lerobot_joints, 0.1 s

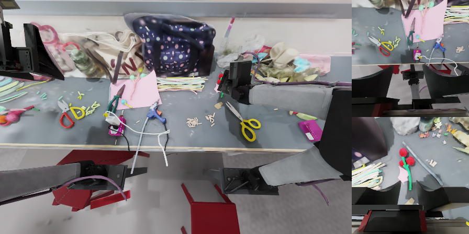R joints 13 102 54 9 22 20, 445 -270 62, 78 -21 -59, -29 -96 -4, 45. L joints 11 84 110 -87 6 9, 270 363 318, 49 -1 -87, 1 -100 1, 87. Camera 46 -14 549, 40 2 -92, 2 -100 -1
{"right_j1.pos": 13.0, "right_j2.pos": 102.2, "right_j3.pos": 53.7, "right_j4.pos": 9.3, "right_j5.pos": 22.4, "right_j6.pos": 20.3, "right_grip.pos": 52, "left_j1.pos": 11.1, "left_j2.pos": 84.3, "left_j3.pos": 110.4, "left_j4.pos": -87.5, "left_j5.pos": 5.7, "left_j6.pos": 9.3, "left_grip.pos": 100}

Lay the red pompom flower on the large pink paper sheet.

{"right_j1.pos": 12.8, "right_j2.pos": 101.6, "right_j3.pos": 54.0, "right_j4.pos": 9.5, "right_j5.pos": 22.7, "right_j6.pos": 20.4, "right_grip.pos": 52, "left_j1.pos": 11.1, "left_j2.pos": 84.3, "left_j3.pos": 110.4, "left_j4.pos": -87.5, "left_j5.pos": 5.7, "left_j6.pos": 9.3, "left_grip.pos": 100}
